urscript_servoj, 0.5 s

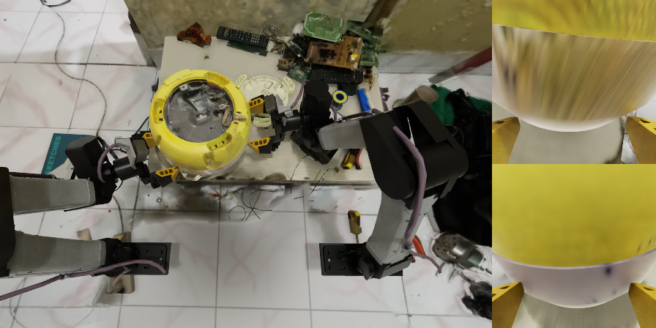R joints 20 127 58 51 -77 -17, 348 -12 99, -13 99 -7, 99 13 -2, 94. L joints 13 98 18 38 72 37, 277 211 76, 43 -88 -21, -89 -45 7, 94. Camera 91 -4 644, 27 0 -96, 0 -100 0
servoj([0.3425, 2.2214, 1.0082, 0.8837, -1.3419, -0.2950]) # right
rq_move(0) # right
servoj([0.2183, 1.7164, 0.3067, 0.6622, 1.2614, 0.6478]) # left
rq_move(0) # left

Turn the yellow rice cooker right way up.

servoj([0.3924, 2.1471, 0.9287, 0.8983, -1.4079, -0.2206]) # right
servoj([0.1732, 1.5929, 0.2858, 0.5070, 1.3849, 0.6887]) # left
